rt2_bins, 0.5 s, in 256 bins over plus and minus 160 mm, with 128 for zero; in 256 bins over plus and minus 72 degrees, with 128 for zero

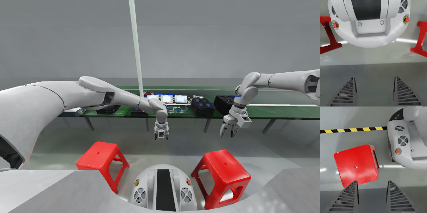R 230 -467 148, -3 -1 -100, 9 100 -1, 66. L 293 11 50, 25 -1 -97, 5 100 0, 85. Base. Camera -239 25 654, 88 -1 -48, -1 -100 0

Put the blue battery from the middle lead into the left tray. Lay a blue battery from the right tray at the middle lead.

0 121 109 143 129 125 149 116 123 114 127 127 121 112 74 128 128 128
